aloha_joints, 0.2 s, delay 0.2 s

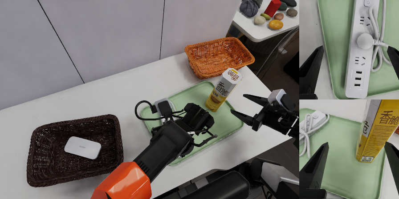R joints -38 52 -26 5 54 -30, 215 -319 174, 88 33 -34, 36 -93 5, 76. L joints -68 130 -124 58 31 -58, 267 -76 106, 57 -14 -81, -7 -99 12, 89. Camera 80 68 666, 47 -20 -86, -39 -92 0
[-1.180, 2.269, -2.164, 1.005, 0.540, -1.004, 0.94, -0.664, 0.913, -0.453, 0.085, 0.950, -0.515, 0.81]

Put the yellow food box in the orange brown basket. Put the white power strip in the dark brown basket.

[-1.200, 2.341, -2.239, 0.999, 0.563, -0.929, 0.95, -0.808, 0.992, -0.339, -0.079, 1.052, -0.538, 0.81]
